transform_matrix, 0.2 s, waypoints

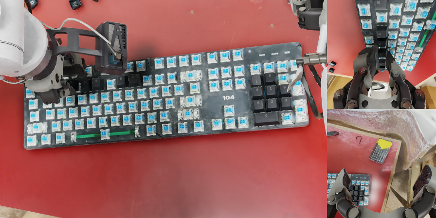R 463 -242 194, 81 12 -57, 16 -99 2, 121. L 372 152 49, 6 2 -100, -99 -13 -6, 13. Camera 112 -205 848, 26 24 -94, 10 -97 -22
right matrix: 0.564 0.159 0.810 0.463 0.110 -0.987 0.117 -0.242 0.818 0.023 -0.574 0.194; gripper: 0.121
left matrix: 0.128 -0.990 0.063 0.372 -0.992 -0.127 0.015 0.152 -0.007 -0.065 -0.998 0.049; gripper: 0.013

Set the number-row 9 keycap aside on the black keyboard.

left matrix: 0.128 -0.990 0.066 0.371 -0.992 -0.127 0.013 0.151 -0.005 -0.067 -0.998 0.060; gripper: 0.007
